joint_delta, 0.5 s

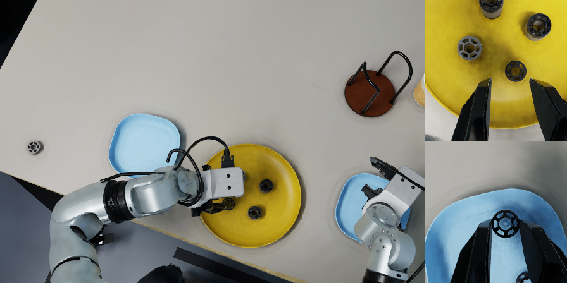R joints -49 -40 13 24 76 59 -46, 392 -227 41, 57 -16 -80, -25 -97 2, 24. L joints -48 40 -37 -24 -31 81 -26, 268 56 46, 24 -43 -87, -88 -47 -1, 35. Camera 89 -7 1017, 27 12 -96, 41 -91 0

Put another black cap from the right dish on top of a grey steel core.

R550543485294627589356490 L800718794411436391471505
